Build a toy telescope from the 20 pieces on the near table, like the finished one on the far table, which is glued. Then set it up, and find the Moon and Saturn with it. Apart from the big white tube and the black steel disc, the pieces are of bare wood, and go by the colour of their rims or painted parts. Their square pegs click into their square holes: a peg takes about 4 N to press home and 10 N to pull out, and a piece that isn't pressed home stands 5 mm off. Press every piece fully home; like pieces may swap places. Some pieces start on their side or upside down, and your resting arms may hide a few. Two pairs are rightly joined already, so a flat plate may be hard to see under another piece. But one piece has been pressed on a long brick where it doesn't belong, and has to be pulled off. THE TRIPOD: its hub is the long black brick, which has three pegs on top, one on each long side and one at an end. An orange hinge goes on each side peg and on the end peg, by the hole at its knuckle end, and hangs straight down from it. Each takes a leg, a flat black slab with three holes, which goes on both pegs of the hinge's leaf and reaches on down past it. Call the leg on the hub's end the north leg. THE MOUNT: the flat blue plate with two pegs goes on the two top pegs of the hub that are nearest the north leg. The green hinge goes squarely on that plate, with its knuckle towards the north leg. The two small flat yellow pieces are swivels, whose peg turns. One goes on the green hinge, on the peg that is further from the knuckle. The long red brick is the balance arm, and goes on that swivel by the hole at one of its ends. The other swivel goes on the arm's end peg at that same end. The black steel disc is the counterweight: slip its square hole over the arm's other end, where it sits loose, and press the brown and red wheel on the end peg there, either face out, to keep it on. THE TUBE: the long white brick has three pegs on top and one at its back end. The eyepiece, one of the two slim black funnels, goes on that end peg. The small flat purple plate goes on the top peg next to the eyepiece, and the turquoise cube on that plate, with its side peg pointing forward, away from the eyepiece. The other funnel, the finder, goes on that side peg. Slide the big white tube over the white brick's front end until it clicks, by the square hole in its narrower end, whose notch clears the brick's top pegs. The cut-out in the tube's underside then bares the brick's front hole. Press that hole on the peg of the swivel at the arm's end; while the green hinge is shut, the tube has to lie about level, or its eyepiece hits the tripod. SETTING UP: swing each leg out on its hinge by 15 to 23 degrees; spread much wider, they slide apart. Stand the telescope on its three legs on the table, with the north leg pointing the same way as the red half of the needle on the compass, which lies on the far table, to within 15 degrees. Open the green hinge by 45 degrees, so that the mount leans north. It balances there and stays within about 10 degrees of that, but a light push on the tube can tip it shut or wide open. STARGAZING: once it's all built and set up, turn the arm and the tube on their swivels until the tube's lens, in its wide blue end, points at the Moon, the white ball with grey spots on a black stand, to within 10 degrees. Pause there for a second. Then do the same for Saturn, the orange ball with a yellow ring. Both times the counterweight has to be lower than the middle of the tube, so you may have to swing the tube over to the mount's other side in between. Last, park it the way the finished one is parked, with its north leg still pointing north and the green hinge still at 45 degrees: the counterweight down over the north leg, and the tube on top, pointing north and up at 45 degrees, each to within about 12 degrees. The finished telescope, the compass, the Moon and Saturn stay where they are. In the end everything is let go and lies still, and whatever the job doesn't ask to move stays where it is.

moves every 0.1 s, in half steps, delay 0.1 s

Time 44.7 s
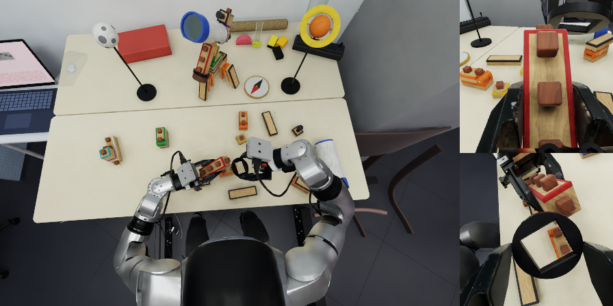C574 R502638280420559493506520598057e561625255 L489647283592511539538508408031e432643223

R472492494497496514490 L509498475519510489490
R482498495498498508490 L509502480510506493490
R492498498 L505504488504504496490
R496500498 L502504492
L500504494
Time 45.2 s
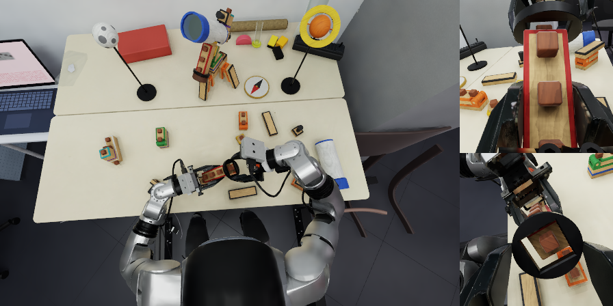C574 R497637279415552490502522598057e558628256 L491646280594501534534518408031e434646221

L502502494
L502502494
L502502496
L502502496
hold
hold
